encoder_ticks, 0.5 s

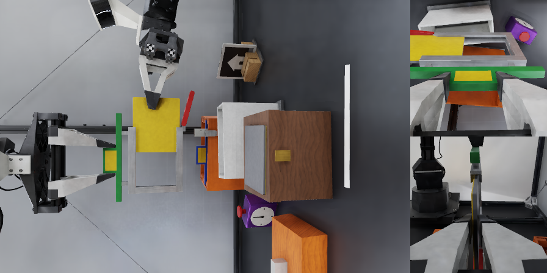R joints -38 9 47 -39 -71 18, 170 -43 227, 1 99 16, 100 -2 4, 4. L joints 22 19 -35 1 106 112, 168 52 303, 2 0 -100, 0 100 0, 40. Camera -297 11 227, 98 1 -17, -17 0 -98
1614,2154,2577,1608,1236,2258,4,2293,2265,1644,2064,3254,3326,40

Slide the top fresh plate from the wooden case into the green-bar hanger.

1636,2170,2546,1629,1256,2247,0,2293,2265,1645,2063,3254,3326,0
